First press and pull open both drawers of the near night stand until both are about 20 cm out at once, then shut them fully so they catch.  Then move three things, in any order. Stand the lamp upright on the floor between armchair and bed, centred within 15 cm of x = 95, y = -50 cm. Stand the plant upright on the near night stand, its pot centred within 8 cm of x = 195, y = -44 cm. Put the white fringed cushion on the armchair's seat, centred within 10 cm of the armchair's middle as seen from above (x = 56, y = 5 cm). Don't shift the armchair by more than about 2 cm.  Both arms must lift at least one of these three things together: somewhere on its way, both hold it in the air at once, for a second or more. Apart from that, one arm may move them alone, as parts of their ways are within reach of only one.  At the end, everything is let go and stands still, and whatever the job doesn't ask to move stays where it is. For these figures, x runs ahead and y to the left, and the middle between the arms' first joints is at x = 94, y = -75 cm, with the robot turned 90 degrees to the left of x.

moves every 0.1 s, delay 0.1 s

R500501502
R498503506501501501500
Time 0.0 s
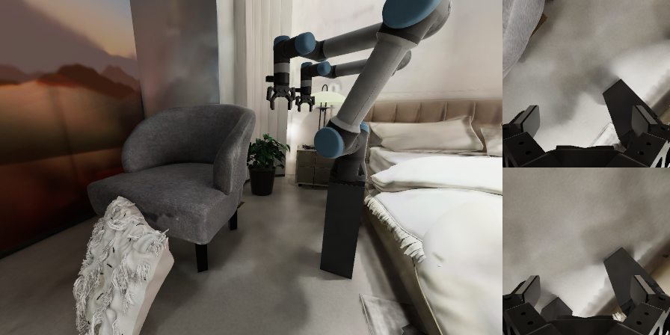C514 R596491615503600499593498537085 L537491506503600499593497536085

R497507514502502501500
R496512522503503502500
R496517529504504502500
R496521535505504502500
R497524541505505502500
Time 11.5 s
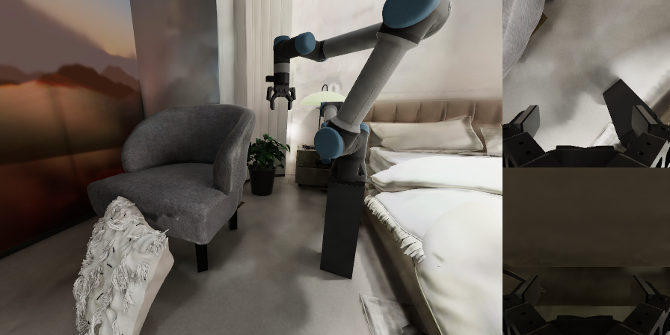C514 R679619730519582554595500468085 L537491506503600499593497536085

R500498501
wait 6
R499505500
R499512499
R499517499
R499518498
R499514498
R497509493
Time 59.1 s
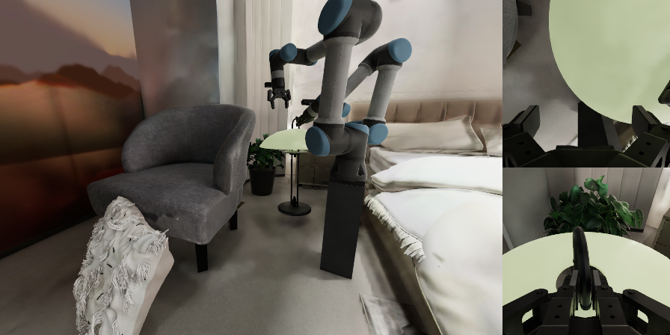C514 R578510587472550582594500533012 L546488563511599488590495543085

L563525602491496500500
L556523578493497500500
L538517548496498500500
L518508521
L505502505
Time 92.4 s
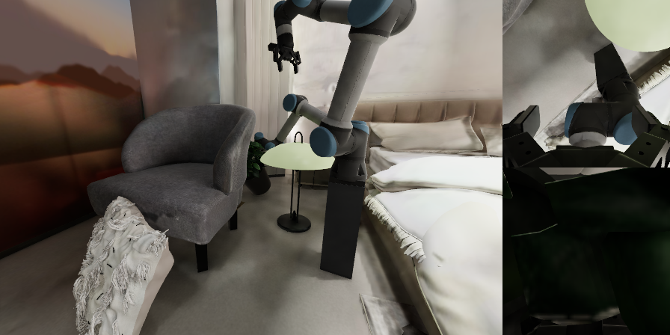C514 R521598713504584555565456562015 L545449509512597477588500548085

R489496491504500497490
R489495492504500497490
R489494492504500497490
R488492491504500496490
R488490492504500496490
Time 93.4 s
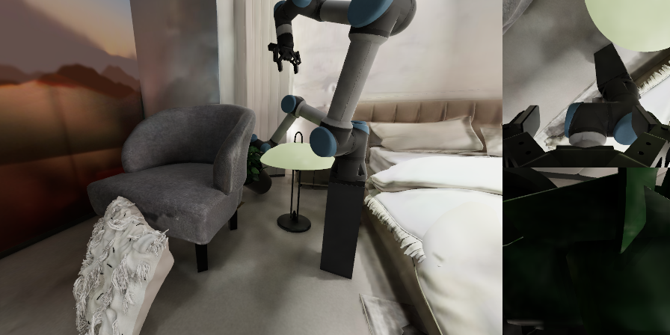C514 R515596704513578561559444558014 L545449509512597477588500548085

R502464508503500501490
R505461510503500502490
R507460512503500502490
R510458514503502502490
R511457515503503502490
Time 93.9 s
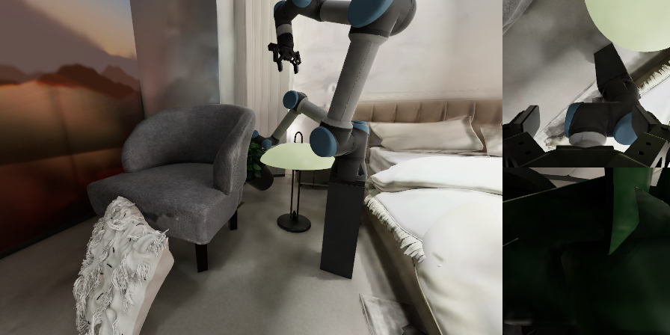C514 R519587706514577562558443558014 L545449509512597477588500548085

R514456516503504502490
R516456517502505502490
R520455518502506501490
R521454519503508501490
R524453520503508502490
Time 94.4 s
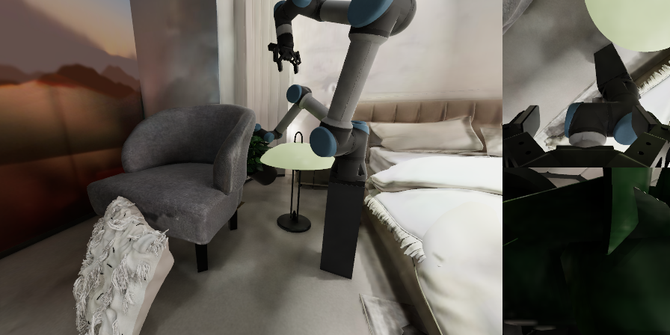C514 R527575711519577561562443554014 L545449509512597477588500548085

R525453521503509502490
R526453520503509502490
R525453520503509501490
R525453520503509501490
R526453521503509501490
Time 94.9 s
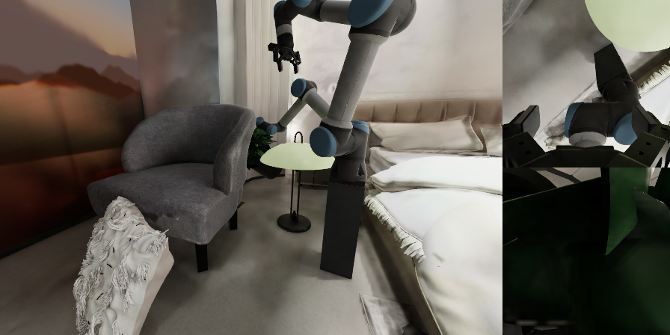C514 R540561717527577558568442545014 L545449509512597477588500548085

R526453520503510502490
R526453520503509502490
R526453520503509501490
R526452521503509501490
R526452521503509501490
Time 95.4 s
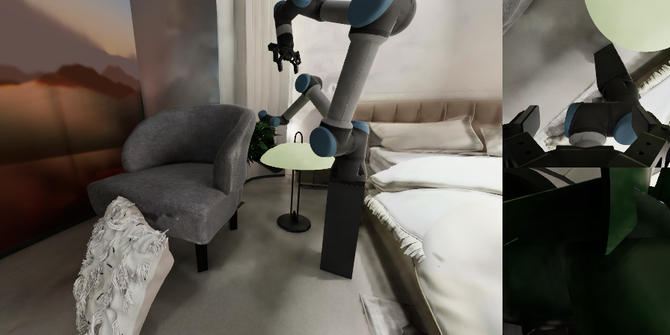C514 R552548724534577554574442535014 L545449509512597477588500548085

R526452521503509502490
R526451520504509501490
R527450520504509501490
R517461515504506501490
R507473510503503502490
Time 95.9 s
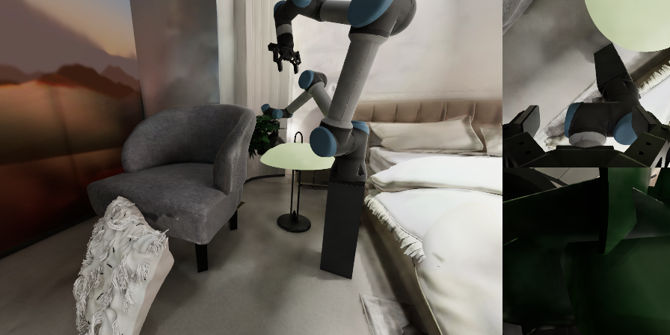C514 R564535730542577549578442525014 L545449509512597477588500548085

R499482505503501502490
R498482505503500501490
R498482505503500501490
R499482505503500501490
R499483504503501501490
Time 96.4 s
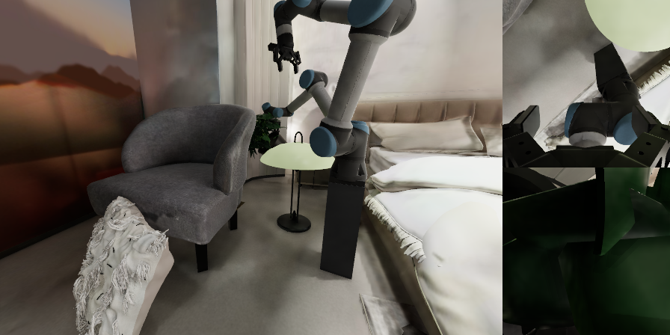C514 R565533731542577548578442524014 L545449509512597477588500548085

R499483505503501501490
R508472510504504501490
R518462515503506501490
R526453519503509501490
R528451520503509501490
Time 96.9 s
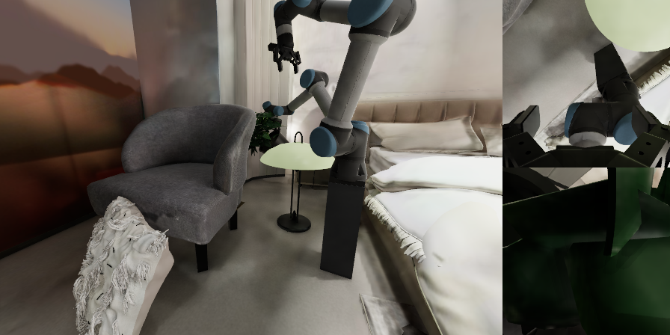C514 R570529733544577546579442520014 L545449509512597477588500548085

R527451520504509501490
R527451520504509501490
R527451520504509501490
R528451520504509501490
R528451519504508501490
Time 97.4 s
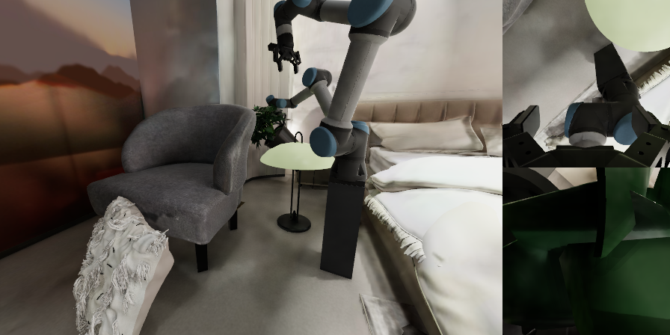C514 R582516740550577540581442509014 L545449509512597477588500548085

R528452519504508501490
R528453518504507500490
R528454518504506500490
R528455518503505500490
R528455518503505501490
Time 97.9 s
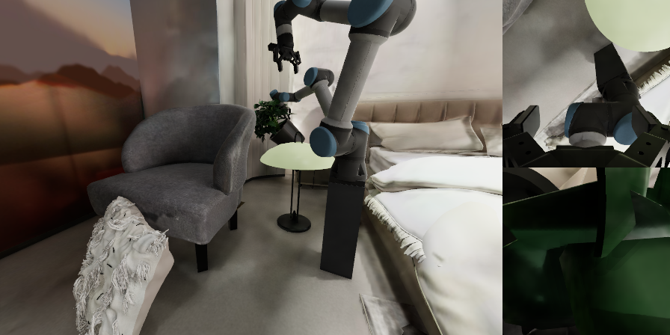C514 R594503747555576534581442500014 L545449509512597477588500548085

R528457517503504501490
R528459516504503501490
R528461516504502500490
R527461517504501500490
R527461516503500500490
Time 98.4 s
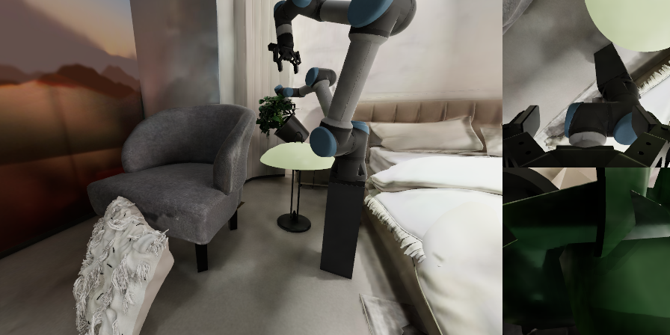C514 R606493754556576532581442496014 L545449509512597477588500548085

R527461516503500501490
R528461515503500501490
R528462516504501501490
R528461515504500500490
R527461515504500500490
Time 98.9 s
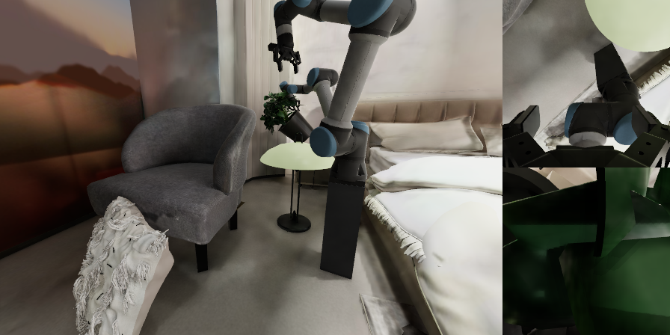C514 R618484761556577531582442496014 L545449509512597477588500548085

R527462515503500500490
R527462515503501500490
R523469513503501500490
R519476510503500500490
R516481509503500500490
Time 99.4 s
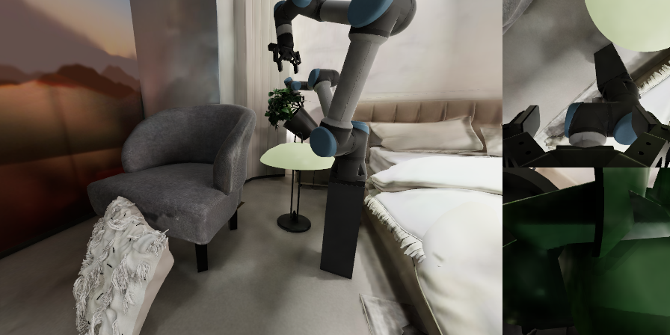C514 R629475766556576532581442496014 L545449509512597477588500548085

R515482509503500500490
R515484509503500500490
R515488509503500500490
R515490509503500500490
R515491509503500500490
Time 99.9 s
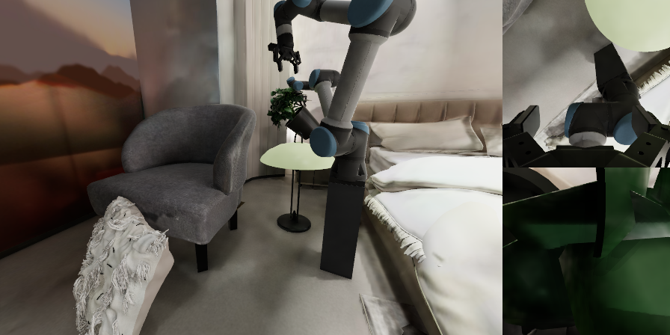C514 R635474770556577532581442496014 L545449509512597477588500548085

R511491506
R510494506
R511497506
R513499508
R514499508
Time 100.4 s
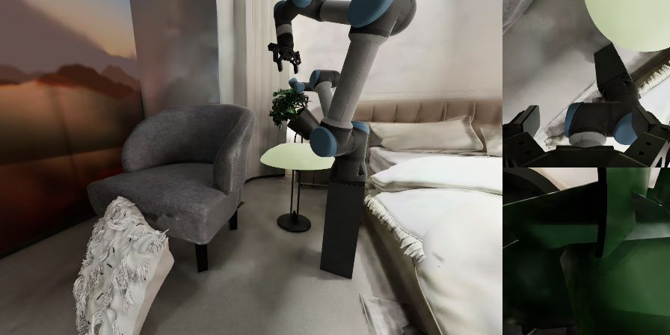C514 R640476772556576532582442496014 L545449509512597477588500548085

R513499508
R510496505
R509497505
R510499505
R512501507
